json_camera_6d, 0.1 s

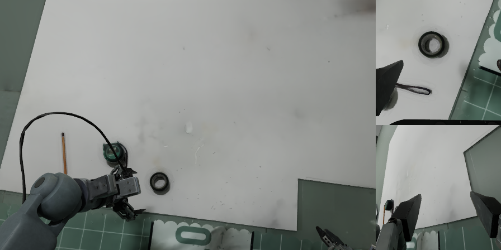R 368 288 1043, -45 -60 66, 64 30 71, 60. L -128 180 1044, 48 11 87, 26 93 -26, 100. Camera 1199, 0 -27 -96
{"right": {"position": [0.368, 0.288, 1.043], "rotation": [0.625, -0.741, -0.244, 0.636, 0.303, 0.709], "gripper": 0.060}, "left": {"position": [-0.128, 0.180, 1.044], "rotation": [0.838, -0.351, -0.417, 0.261, 0.930, -0.259], "gripper": 0.100}}

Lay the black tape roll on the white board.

{"right": {"position": [0.368, 0.288, 1.043], "rotation": [0.625, -0.741, -0.244, 0.636, 0.302, 0.710], "gripper": 0.060}, "left": {"position": [-0.129, 0.180, 1.039], "rotation": [0.838, -0.349, -0.419, 0.259, 0.931, -0.256], "gripper": 0.101}}
